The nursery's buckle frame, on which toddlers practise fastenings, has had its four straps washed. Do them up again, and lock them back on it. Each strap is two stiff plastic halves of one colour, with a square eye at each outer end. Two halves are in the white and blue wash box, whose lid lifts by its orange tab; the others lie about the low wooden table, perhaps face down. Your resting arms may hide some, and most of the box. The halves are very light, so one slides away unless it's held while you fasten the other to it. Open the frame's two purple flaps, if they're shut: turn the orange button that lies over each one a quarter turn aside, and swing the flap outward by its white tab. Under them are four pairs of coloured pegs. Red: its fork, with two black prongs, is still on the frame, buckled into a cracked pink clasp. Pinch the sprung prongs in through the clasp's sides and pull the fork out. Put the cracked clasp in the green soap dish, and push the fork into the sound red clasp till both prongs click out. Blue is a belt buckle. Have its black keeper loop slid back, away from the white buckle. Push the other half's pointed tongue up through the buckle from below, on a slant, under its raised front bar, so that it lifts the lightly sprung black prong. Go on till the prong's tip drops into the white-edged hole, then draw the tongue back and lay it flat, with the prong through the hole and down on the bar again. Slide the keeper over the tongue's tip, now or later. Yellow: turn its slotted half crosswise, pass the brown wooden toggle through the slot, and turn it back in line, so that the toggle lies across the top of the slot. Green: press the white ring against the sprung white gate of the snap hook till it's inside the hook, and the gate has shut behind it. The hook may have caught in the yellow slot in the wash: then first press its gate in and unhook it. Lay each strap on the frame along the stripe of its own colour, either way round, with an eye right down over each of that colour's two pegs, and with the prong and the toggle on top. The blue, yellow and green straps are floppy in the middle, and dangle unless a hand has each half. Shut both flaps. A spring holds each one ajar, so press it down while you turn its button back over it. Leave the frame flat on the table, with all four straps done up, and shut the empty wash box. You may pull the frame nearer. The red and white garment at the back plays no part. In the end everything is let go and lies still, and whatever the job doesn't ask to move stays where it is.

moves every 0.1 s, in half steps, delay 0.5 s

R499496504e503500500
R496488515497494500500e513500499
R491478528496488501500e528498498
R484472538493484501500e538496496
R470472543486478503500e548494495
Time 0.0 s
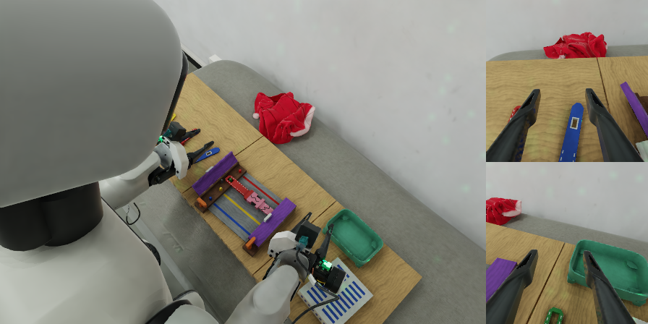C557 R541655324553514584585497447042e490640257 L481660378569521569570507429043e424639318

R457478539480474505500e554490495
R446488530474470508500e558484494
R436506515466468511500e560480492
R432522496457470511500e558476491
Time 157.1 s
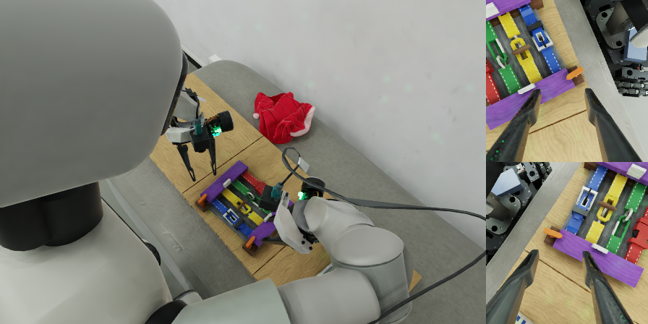C557 R513655318438577517531504595041e536593278 L482655347520577439406497466042e442593365

R516498485513542513500e514504448
R522496479514550514500e512504438
R530494476514560514500e510504429
R537492472513568513500e503502422
R544492463508574511500e497500417
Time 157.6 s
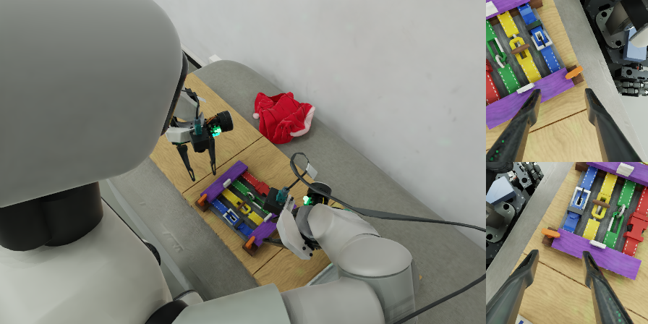C557 R514654318438572531544499590041e537593272 L482655347519577439406496466042e442593365

R550492451504578510500e489498414
R553492440500582508500e480494413
R551494429497584508500e473492415
R547496419493582507500e466490419
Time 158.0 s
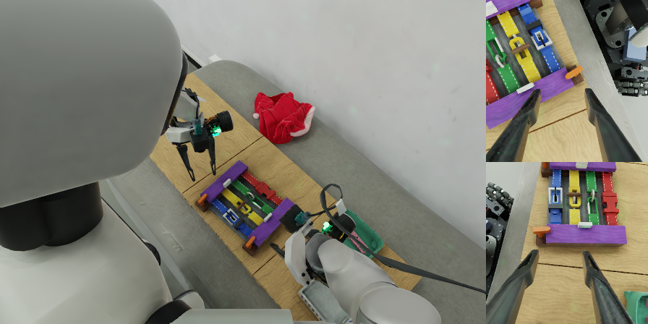C557 R521653314453561564579497562041e538593258 L482655347519577439406496466042e442593365

R540498412487578507500e460486427
R530496410484574507500e457484436
R518496410484568507500e457484444
R507498412483560508500e457484453
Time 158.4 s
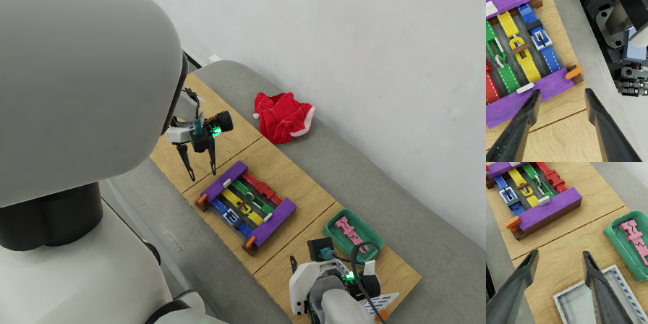C557 R532651302496558582600501505041e535592241 L482655347519577439406496466042e442593365

R500496425484550507500e458486460
R497494442489540505500e465488470
R494496456491528506500e475490480
R495498474493516504500e486494488
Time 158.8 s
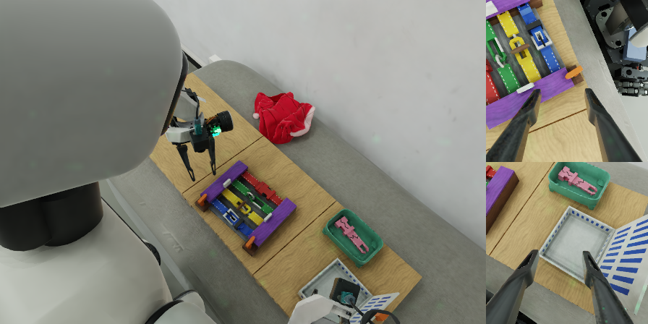C557 R539650285532565569590503456041e528590228 L482655347519577439406496466042e442593365

R499500490496506501500e494498497
hold
hold
hold
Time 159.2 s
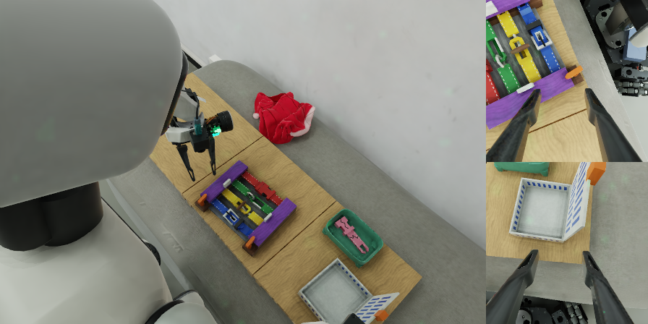C557 R539649270550573546568501426041e520587220 L482655347519577439406496466042e442593365

hold
R508504506501498499500
R517508514503498497500
R518510519504496496500
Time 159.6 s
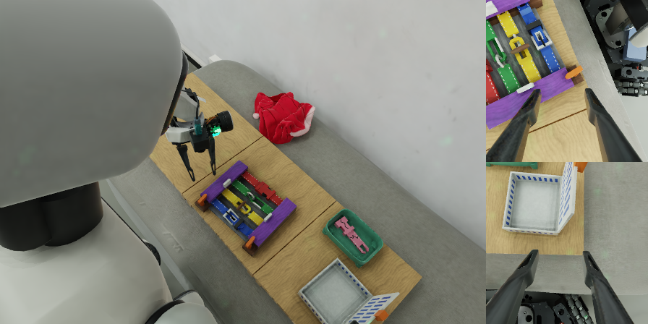C557 R539649269551574544566500425041e519587219 L482655347519577439406496466042e442593365

R515508516503496497500
R514510517501496499500
R517510520503496497500
R515510521504494496500
R512508516503496497500
R501502518
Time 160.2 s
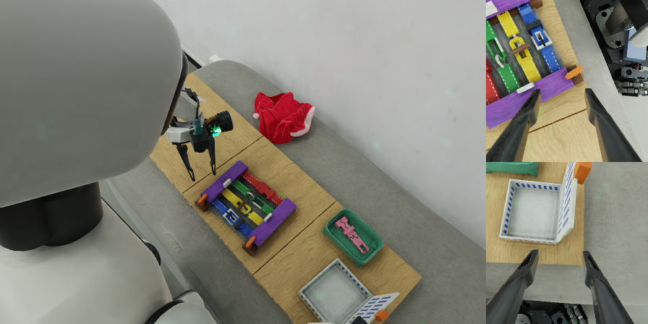C557 R542650271552572546567500426041e522588222 L482655347519577439406496466042e442593365

R491498525
R487496529
R488496522
R487498521
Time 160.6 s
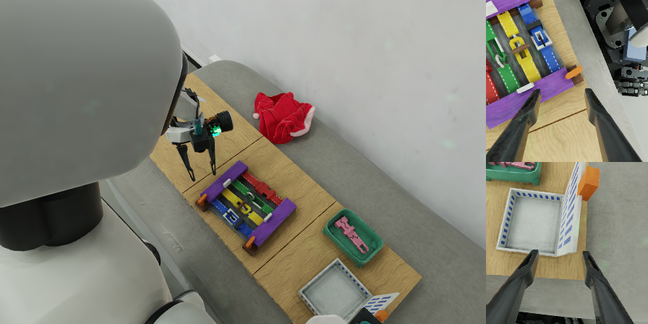C557 R546653275552570549569499428041e527590226 L482655347519577439406496466042e442593365

R484500524
R480502525
R483502520e512502521
R486502520e521498539
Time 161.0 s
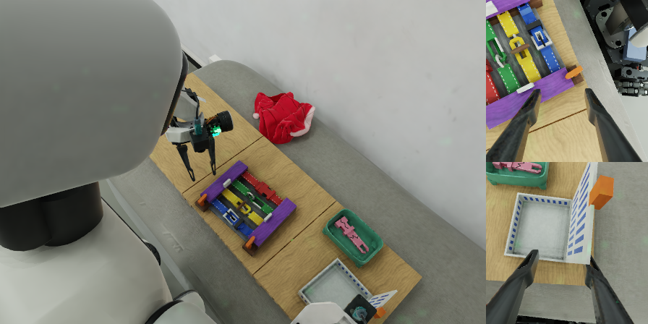C557 R544652279552570549569499428041e530591230 L482655347519577439406496466042e442593365

R478508524
R480510525503496500500
R487508513
R496504504
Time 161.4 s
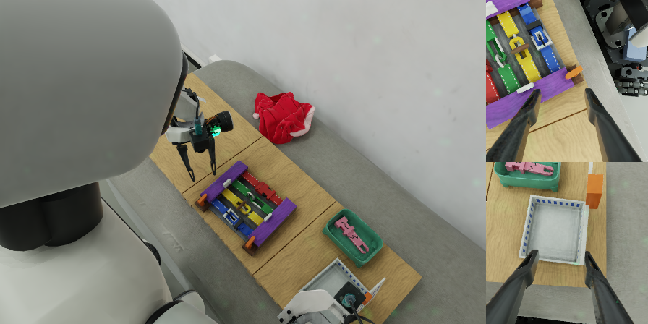C557 R541652283551570550569500428041e533592236 L482655347519577439406496466042e442593365

hold
hold
hold
R491506508501500496500
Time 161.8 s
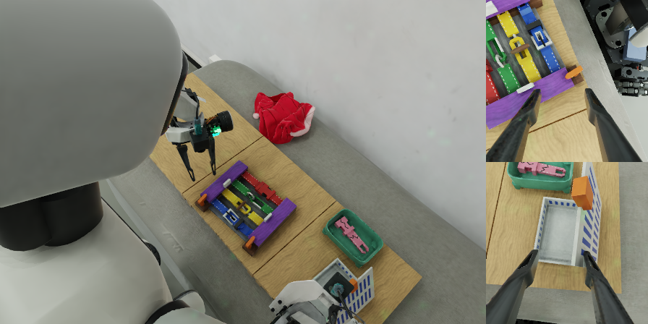C557 R538654288551569552570502428041e536592243 L482655347519577439406496466042e442593365

R484510515504500490500
R481514515506500489500
R483518514503500494500
R484520515
R487518513
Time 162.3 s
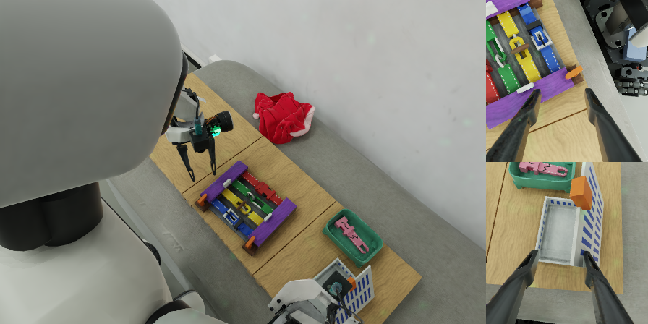C557 R538654288552568552570502428041e537593244 L482655347519577439406496466042e442593365

R489520511
R489524511
R489524511
R491524508
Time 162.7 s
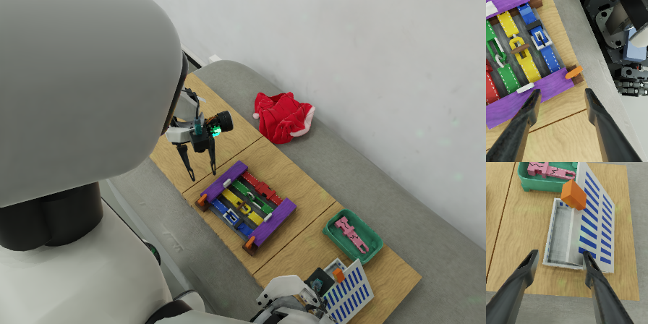C557 R535657292556563554569500428041e538598253 L482655347519577439406496466042e442593365

R493526507
R494526506
R496520504e492522489
R497514503e492520483
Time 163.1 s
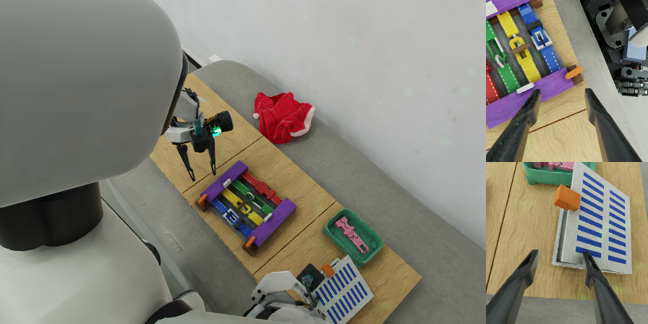C557 R533661294556563554569500428041e537603257 L482655347519577439406496466042e442593365

R500514497
R499516499
R497510500
hold
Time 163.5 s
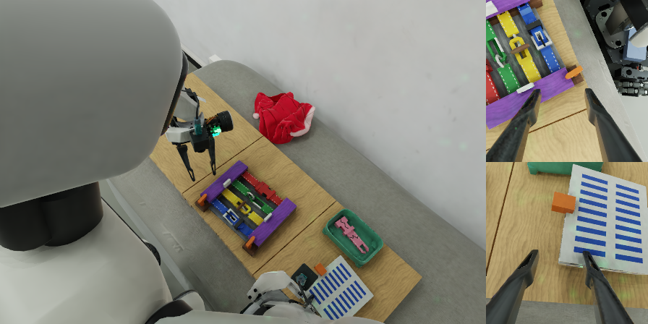C557 R531667296555563554570500429041e536607259 L482655347519577439406496466042e442593365

R508460509
R517420517
R517440514
R507482504
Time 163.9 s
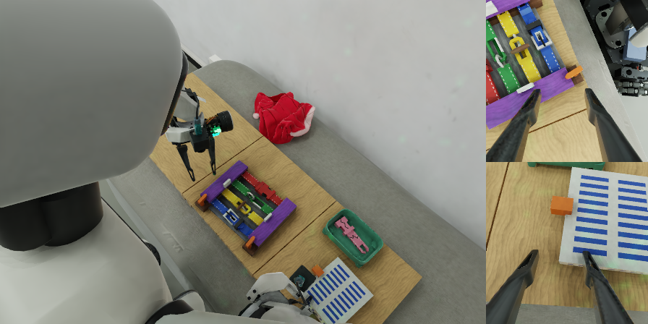C557 R532669295556563554569500428041e535609258 L482655347519577439406496466042e442593365

hold
hold
hold
hold
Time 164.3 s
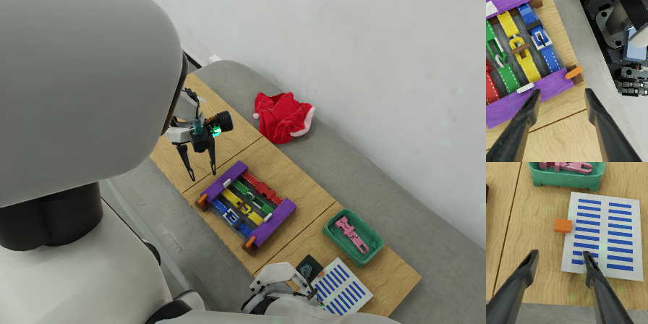C557 R533660297555564553569500428041e537602259 L482655347519577439406496466042e442593365

hold
hold
hold
hold
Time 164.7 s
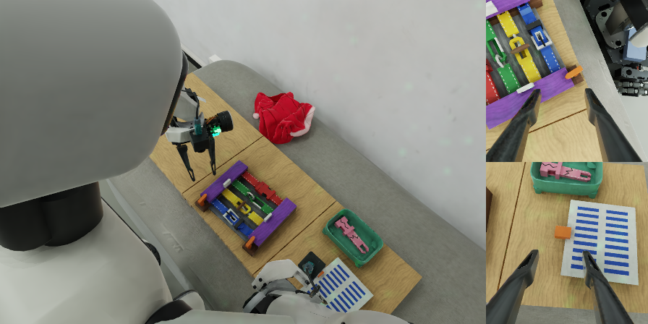C557 R534659298556563554569500428041e538601260 L482655347519577439406496466042e442593365

hold
hold
hold
hold
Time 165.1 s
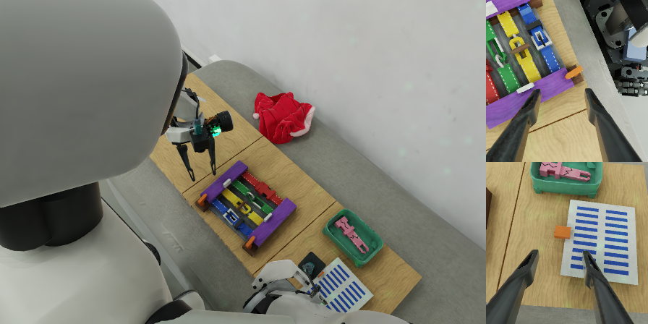C557 R534659298556563554569500428041e538601260 L482655347519577439406496466042e442593365

hold
hold
hold
hold
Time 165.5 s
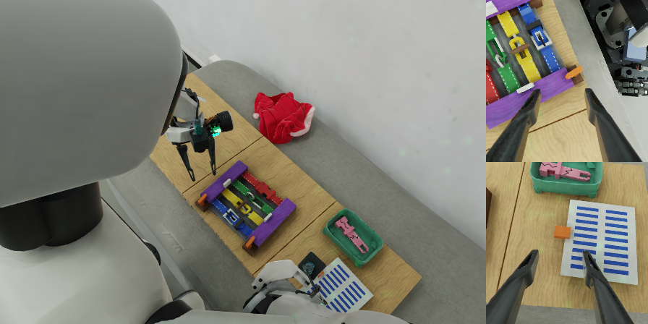C557 R534659298556563554569500428041e538601260 L482655347519577439406496466042e442593365

done
